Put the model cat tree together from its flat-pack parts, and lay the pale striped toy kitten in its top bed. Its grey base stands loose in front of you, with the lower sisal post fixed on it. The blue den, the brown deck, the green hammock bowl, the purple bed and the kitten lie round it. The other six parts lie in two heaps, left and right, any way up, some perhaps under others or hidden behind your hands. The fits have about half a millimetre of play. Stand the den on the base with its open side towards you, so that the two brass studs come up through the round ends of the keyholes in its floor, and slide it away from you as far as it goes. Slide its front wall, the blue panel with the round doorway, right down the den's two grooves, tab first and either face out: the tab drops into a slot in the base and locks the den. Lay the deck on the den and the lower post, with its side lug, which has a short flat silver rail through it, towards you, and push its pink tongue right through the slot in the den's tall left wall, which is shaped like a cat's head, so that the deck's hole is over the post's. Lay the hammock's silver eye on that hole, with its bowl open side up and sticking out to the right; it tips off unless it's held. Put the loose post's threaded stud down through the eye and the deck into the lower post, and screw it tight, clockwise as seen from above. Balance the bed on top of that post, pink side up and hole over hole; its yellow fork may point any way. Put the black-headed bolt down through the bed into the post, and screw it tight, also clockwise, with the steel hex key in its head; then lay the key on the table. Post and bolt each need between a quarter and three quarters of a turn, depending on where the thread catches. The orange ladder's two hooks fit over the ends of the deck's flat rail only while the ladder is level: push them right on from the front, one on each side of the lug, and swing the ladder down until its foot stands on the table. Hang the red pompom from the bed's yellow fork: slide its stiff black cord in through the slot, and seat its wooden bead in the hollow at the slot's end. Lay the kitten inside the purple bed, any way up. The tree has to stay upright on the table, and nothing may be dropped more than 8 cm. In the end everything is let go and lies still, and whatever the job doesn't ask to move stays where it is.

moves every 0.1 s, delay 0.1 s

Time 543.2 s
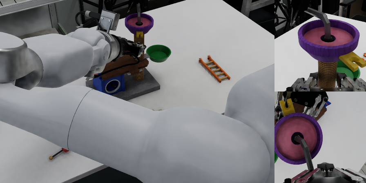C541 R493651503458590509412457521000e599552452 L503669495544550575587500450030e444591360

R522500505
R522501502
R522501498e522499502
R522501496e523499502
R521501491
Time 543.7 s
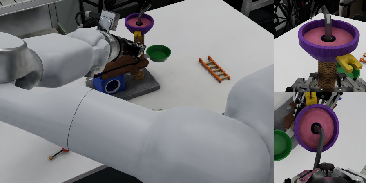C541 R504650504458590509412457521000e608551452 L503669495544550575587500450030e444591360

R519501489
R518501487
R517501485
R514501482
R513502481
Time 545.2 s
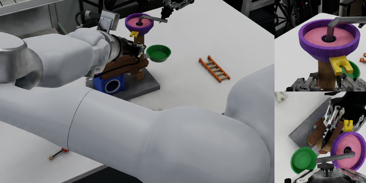C541 R515651488458590509412457521000e623546448 L503669495544550575587500450030e444591360

R500500493
R500500496
hold
hold
hold
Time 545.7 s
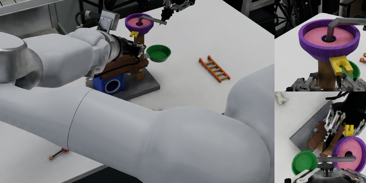C541 R515651486458590509412457521000e623546447 L503669495544550575587500450030e444591360

R498500493
R497500486
R494500482
R492500482
R489500483
R488500484
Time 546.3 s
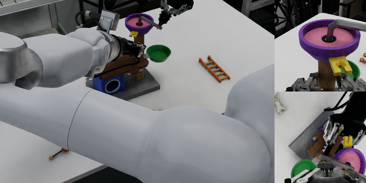C541 R511650479458590509413457522000e623545446 L503669495544550575587500450030e444591360

R497500495
R507501506
R510501512
R508500512e507507505
R506500510e505507505
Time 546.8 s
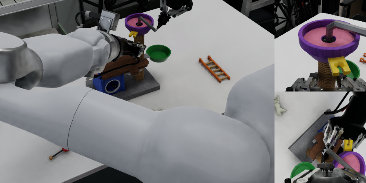C541 R513650480458590509412457521000e623545447 L503669495544550575587500450030e444591360

R503501506
R502501506
R503501507
R504501509
R504501509
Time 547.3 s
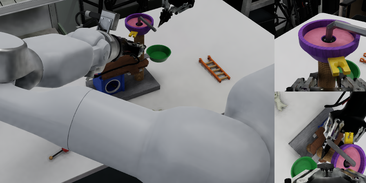C541 R514650483457590509412456521000e624546448 L503669495544550575587500450030e444591360

R503501507
R502501504
R502501502
R502501501
R502501501
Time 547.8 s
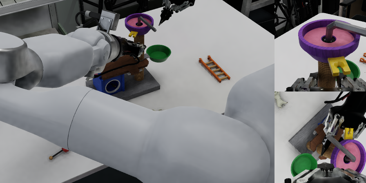C541 R514650485458590509412457521000e624546448 L503669495544550575587500450030e444591360

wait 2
R498501493
R495501485
R490500479
R487499480
R485500483
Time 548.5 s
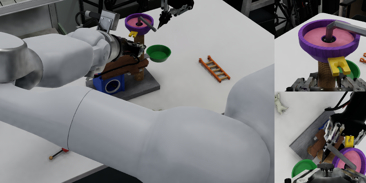C541 R512651479458590509412457522000e623545447 L503669495544550575587500450030e444591360

R484500484
R482500486
R481501488
R493500496e497505505
R504499501e509506505
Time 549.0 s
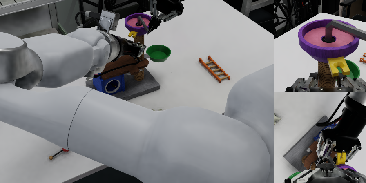C541 R505651474458590510412457521000e618545447 L503669495544550575587500450030e444591360

R505499501
R506501501
R508500503
R509500505
R505500502
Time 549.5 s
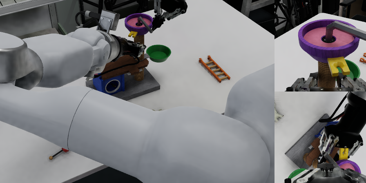C541 R509650477458590509412457521000e622546448 L503669495544550575587500450030e444591360

R504501502
R504501503
R506500505
R505500505
R503499505
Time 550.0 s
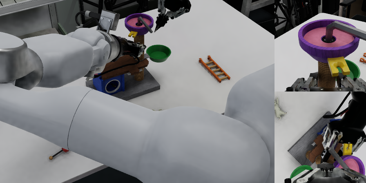C541 R511651478458590509412457521000e623547448 L503669495544550575587500450030e444591360

R501499502
hold
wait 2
R503497505
R506495508
R503482509502497503500
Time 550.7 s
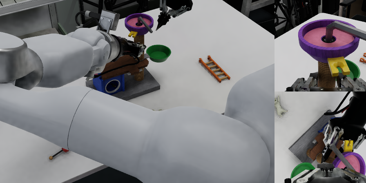C541 R513650480458590509412457521000e626547448 L503669495544550575587500450030e444591360

R498471507504493506500
R493478506507486512500
R489492504509481517500
R492505499508480517522e532532513
R492506497508479516522e527535514
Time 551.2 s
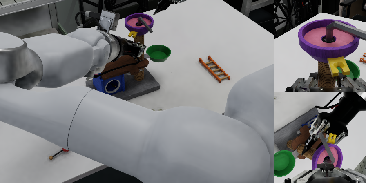C541 R510642484437577507422438491003e637553449 L503669495544550575587500450030e444591360

R491503497507482514518
R492501499506485513505
R493499501504489510500
R497501502502493506500
R497499500501497503500
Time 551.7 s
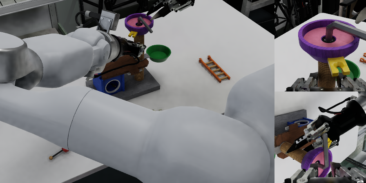C541 R506643483423563496441426466021e644564453 L503669495544550575587500450030e444591360

hold
R498499500
R498499499
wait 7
R495503499
R490506499501499500500
R489508500
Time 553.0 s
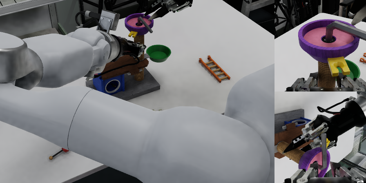C541 R504644483422563496442426466021e643565454 L503669495544550575587500450030e444591360

R491507502
R493505502
R497501502500499500479
R499499502500499500479
R500499502501500500487
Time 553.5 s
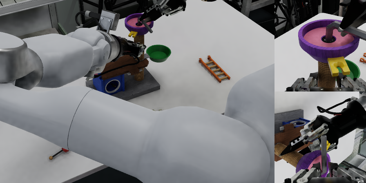C541 R501646483422563495443426465008e639565456 L503669495544550575587500450030e444591360

R500499502501500501492
R500499502501500501492
R500499502500501500492
R500495502
R500492501
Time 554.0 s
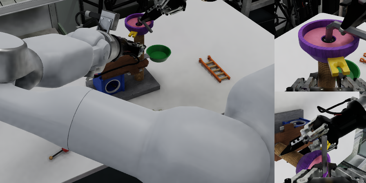C541 R501646483422563495443426465008e639565456 L503669495544550575587500450030e444591360

R500489501
R500489501
R500492501
R500496501
R501498501
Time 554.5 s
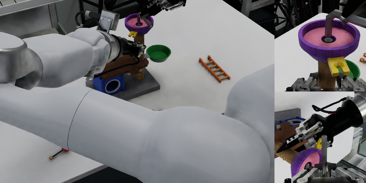C541 R501643483422563496443426465008e640564455 L503669495544550575587500450030e444591360

R501498501
hold
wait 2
R502488501502499499492 L500500500500500500524
R504476501503498497492 L500500500500500500524
R511480504512495488492 L501500499500500500521
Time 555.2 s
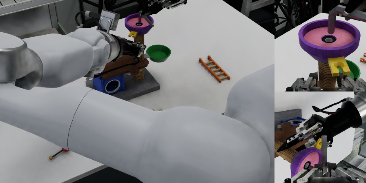C541 R503638483424565495441428463008e639561453 L502669495543550575587500451046e444591359

R519493506519492479492 L503500498500501500506
R525508505522491476492 L501497494
R530518508522491477492e486481491 L499495489
R534533504520491477492e486487495 L492488477500501502500
R534541503519491477492 L487483466501502504500
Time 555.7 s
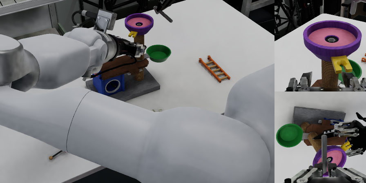C541 R518644488455588516429475434009e632550449 L499666491542550576587502450052e443589354

R533547501518492478492 L485489467506504516500
R532549502517492480492 L488501472509507528500
R530553500515492481492 L494507474509509531470e498494480
R529555500514493481492 L492508475509509531470e497497480
R527555500514493481492 L492509475509511531478
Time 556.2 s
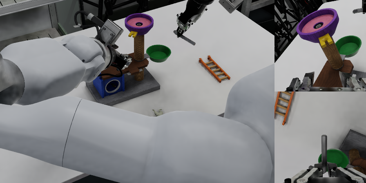C541 R534668492484590540438522425009e618548449 L489665478525553581570548446027e441583341

R525555500515493481492 L492509475508512531494
R523556499515493480492 L489510475506513531500
R522557499515492480492 L489510474504514531500
R515548499511494486492e459541516 L488510475503515531500
R510539498507497491492e480543518 L488510476503515530500e501493485
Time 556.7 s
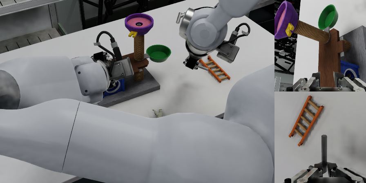C541 R546693493505578562460559429009e594557454 L483668467514554583516582444023e441578334

R503525500503499496492 L487510475502515530500e501493485
R500518499 L487511475501515530500
R499509502e506517509 L487510476500515531500
R500508501e510518510 L486511475499515531500
R500505500 L487510475499517531500
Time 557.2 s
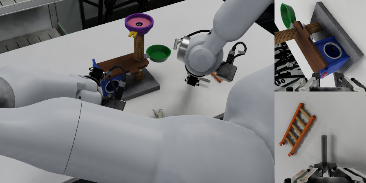C541 R547701494507576564463562431009e591569459 L475673456505556583454575452023e443571330

L486511475499517530500e507483496
L485511475499518530500e507484496
Re508509505 L485511475500518529500
Re510510506 L483510475499520528500
L484511474497522526500
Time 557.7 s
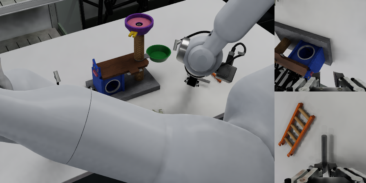C541 R547701494507576564463562431009e593572461 L469678444503557582410537478023e447562329

L480510475496524525500
L480510476495525524500e507488495
L478509477493526522500e506490492
Re506507504 L479507478492526519500
Re507508504 L478507479488526518500
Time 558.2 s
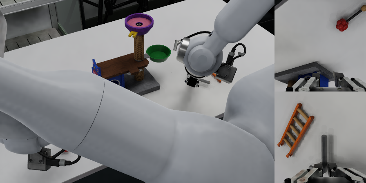C541 R546701494507576565463562431009e595574462 L461683431517568572403498525023e452554331

L479508479485527517500
L479506481482526515500e509490519
L479507481479525513500e507495521
L483504488483521510500
L485504490485519510500
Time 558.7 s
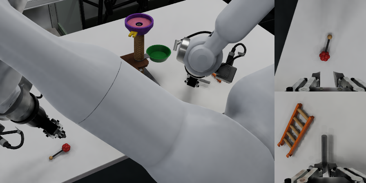C541 R547701494507576564463562431009e596575462 L452687419524590536427493567023e458548341

L491505491488513507500
L494503496492509505500e499505509
L497503497496505502500e494506498
L500500502
hold
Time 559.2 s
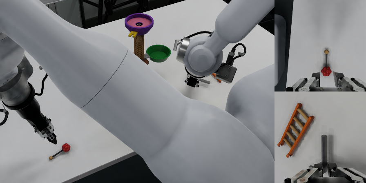C541 R547701494507576564463562431009e596575462 L448688415521596520438497578023e459548349

hold
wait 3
L502516502
L502531503500501500500
L503527500
L503522501
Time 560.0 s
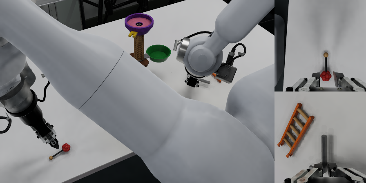C541 R547701494507576564463562431009e596575462 L449696416522595520438498578023e457552352

L504522505e491516506
L504518502e491515503
L503510502
R500500500500500500514 L500503502500500501478
R500500500500500500514 L500501500499500501478
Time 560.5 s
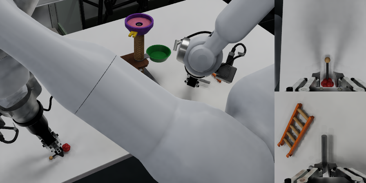C541 R547701494507576564463562431009e596575462 L450703417522595520438497579014e454557354

R500500500500500500512 L500500500499500500487
hold
hold
hold
hold
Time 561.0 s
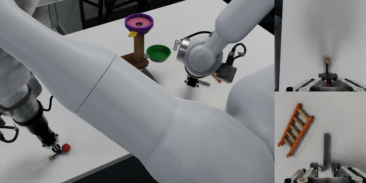C541 R546701494507576564463562431021e596575462 L450703417521596520438498579003e455557354

L500495500
L500490500
L500486501
L500487499
Re503504502 L500488499e500495489
Re503504502 L500490499e499496489
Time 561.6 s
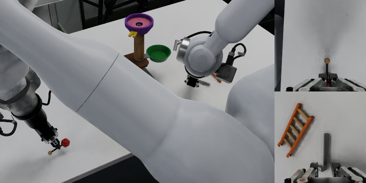C541 R546701494507576564463562431021e596575463 L450697417521596519438498579003e456554352

L501491500
L501492500
L501493499
L500493499
L500495498
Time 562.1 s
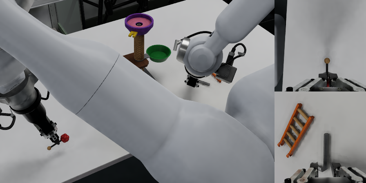C541 R547701494507576564463562431021e597576463 L450693418522596520439498579003e456553350

L500498498
L500500498
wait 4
R499490491
R498479482
R490475467498505505500
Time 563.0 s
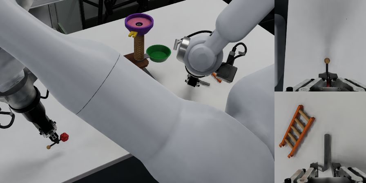C541 R547697491508576564462562431021e597575462 L450693417521596520438498579003e456552349

R484476458495511509500
R475485455492517514500
R470492457491522518500e487496496
R470496457490524518520e486498496
R469494458491524518520
